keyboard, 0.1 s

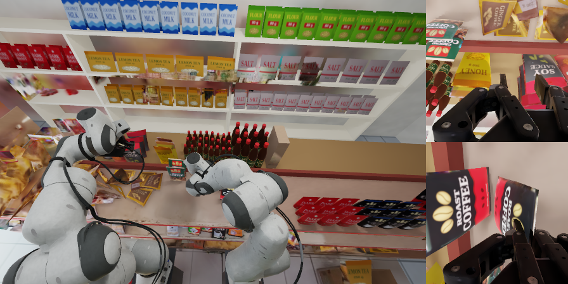R -73 1028 557, 1 98 19, -5 19 -98, 8. L -445 741 570, 1 97 26, -100 0 4, 40. Camera 1155, 2 76 65, 100 -3 0

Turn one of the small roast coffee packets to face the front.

R> r5 s3 e1 x8
